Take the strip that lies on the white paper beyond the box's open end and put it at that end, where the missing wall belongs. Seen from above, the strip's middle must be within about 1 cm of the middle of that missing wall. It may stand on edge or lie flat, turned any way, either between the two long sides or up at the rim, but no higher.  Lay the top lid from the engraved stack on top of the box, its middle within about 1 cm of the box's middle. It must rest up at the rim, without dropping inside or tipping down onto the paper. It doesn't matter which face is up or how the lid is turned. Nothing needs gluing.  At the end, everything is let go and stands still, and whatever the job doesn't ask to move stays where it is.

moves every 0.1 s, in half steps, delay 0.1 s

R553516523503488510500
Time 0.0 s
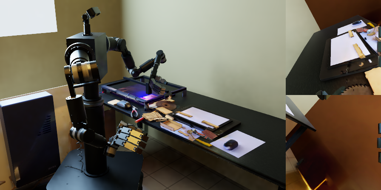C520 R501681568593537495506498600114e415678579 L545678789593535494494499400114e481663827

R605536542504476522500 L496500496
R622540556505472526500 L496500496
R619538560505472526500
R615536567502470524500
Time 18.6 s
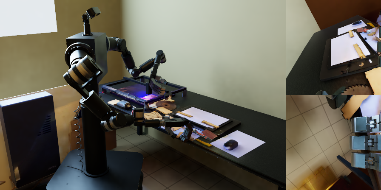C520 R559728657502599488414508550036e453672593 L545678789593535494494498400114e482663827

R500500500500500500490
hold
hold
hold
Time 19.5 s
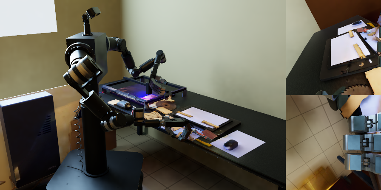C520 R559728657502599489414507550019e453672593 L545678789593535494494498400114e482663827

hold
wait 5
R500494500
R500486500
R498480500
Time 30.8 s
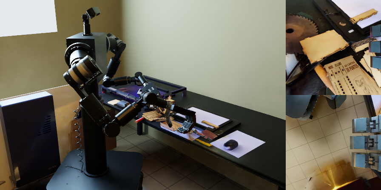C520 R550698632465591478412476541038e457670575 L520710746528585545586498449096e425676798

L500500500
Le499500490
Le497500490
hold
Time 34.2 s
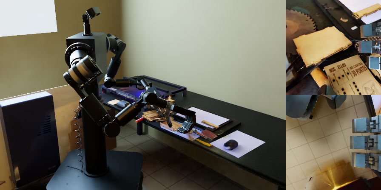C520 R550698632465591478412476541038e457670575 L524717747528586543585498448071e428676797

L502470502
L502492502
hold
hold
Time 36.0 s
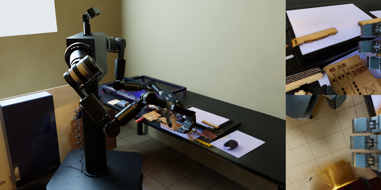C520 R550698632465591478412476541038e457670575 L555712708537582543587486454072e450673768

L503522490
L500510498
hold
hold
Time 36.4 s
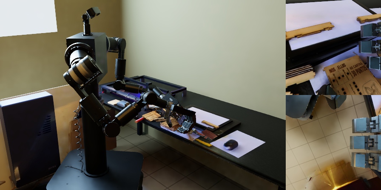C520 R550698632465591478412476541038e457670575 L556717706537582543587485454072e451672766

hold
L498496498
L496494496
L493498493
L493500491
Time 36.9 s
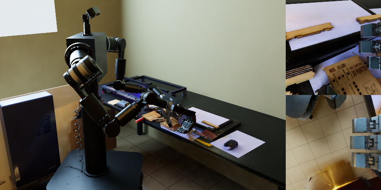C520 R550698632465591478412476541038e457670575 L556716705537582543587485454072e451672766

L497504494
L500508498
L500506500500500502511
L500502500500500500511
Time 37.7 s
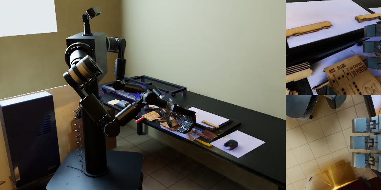C520 R550698632465591478412476541038e457670575 L555717704537582543587485454081e450672765

hold
L502500498500500500512
L504500498500500500512
L502496498500500500507
L502492500
L500456502e503502508
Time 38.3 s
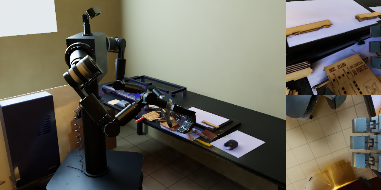C520 R550698632465591478412476541038e457670575 L555717704536583543588485454096e451672765

L498424504e504500504
L489424527
L475438547
L466452560
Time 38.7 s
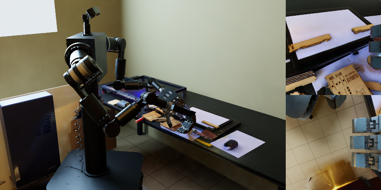C520 R550698632465591478412476541038e457670575 L553702707537583542588484454096e450672767

L460458564
L460460566
L460460566
L460460566
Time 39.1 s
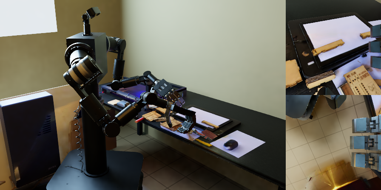C520 R550698632465591478412476541038e457670575 L546694718537583543588485454096e445675773

L460460566
L478478538
L495494511
L500500500
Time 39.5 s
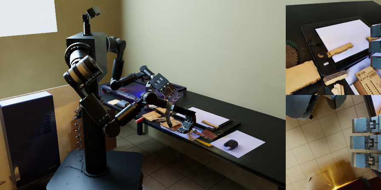C520 R550698632465591478412476541038e458670576 L539686730537583543588485455096e443677780

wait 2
R521508528504522504510
R540514554507544505510
R543514570507550505512
R545512568507550505509
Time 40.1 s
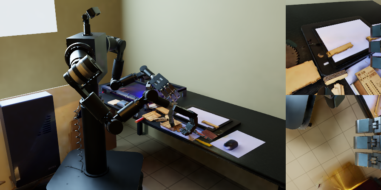C520 R555701638459591490423471557052e460668590 L539687730537583543588485454096e443677780

R547516568505550506512
R549516569505548506509
R549530569502530502500
R549546567500516500500
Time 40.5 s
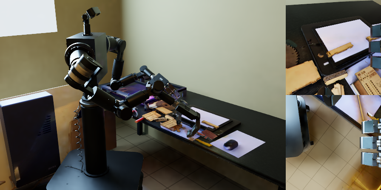C520 R564705651455588510448465578068e467658614 L539687730537583543588485454096e443677780

R528528537
R509498509
hold
hold
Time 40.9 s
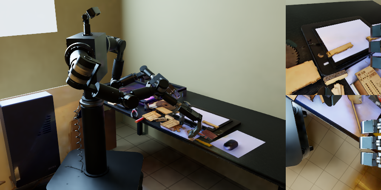C520 R569711660455588513454464581067e474647623 L539687730537583543588485454096e443677780

hold
R502518496
R503536492500498500500
R501536494
R502530498
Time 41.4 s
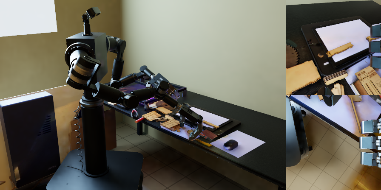C520 R570715659455588513453464581067e474646623 L539687730537583543588485454096e443677780

R500522500
R500516500
R500510500
hold
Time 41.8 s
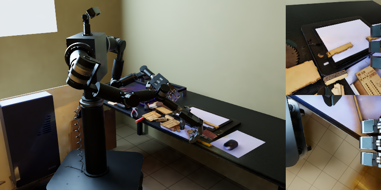C520 R571719658455589513453465581067e475645623 L539687730537583543588485454096e443677780

R503500506
R507500511
R509500513
R510498515
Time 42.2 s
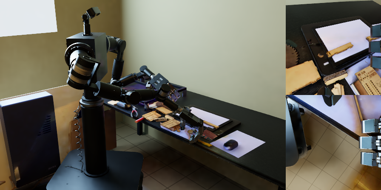C520 R572719659455589512453465581067e476642625 L539687730537583543588485454096e443677780

R507498513
R508498515
R505498510
R501496506e501492508
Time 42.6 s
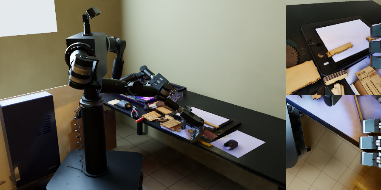C520 R573719661455589512453465581067e479634630 L539687730537583543588485454096e443677780

R500490502
R500484500
R484458478e467608429
R465440449
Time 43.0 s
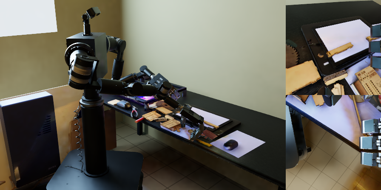C520 R573716663455589512451465580067e477637628 L539687730537583543588485454096e443677780

R442444421e439618414
R434456408
R435466410
R437462416
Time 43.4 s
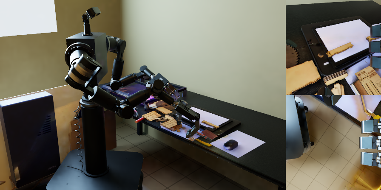C520 R562704648455589512452465581067e467659612 L539687730537583543588485454096e443677780

R439462416
R437462414
R463480450
R491498487
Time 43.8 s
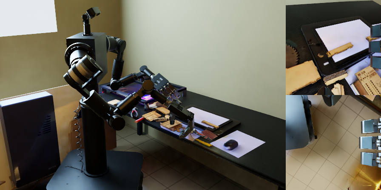C520 R550696630455589512453465581067e459667600 L539687730537583543588485454096e443677780

hold
hold
hold
hold
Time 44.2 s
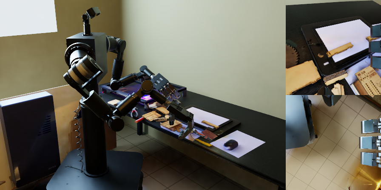C520 R549696629455589513453465581067e458668599 L539687730537583543588485454096e443677780

hold
hold
hold
hold
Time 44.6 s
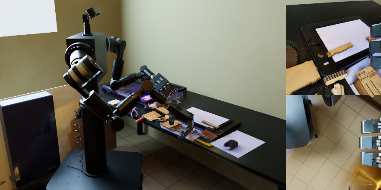C520 R549696629455589513453465581067e458668599 L539687730537583543588485454096e443677780

hold
hold
hold
hold
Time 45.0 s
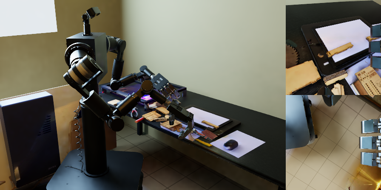C520 R549696629455589513453465581067e458668599 L539687730537583543588485454096e443677780

done
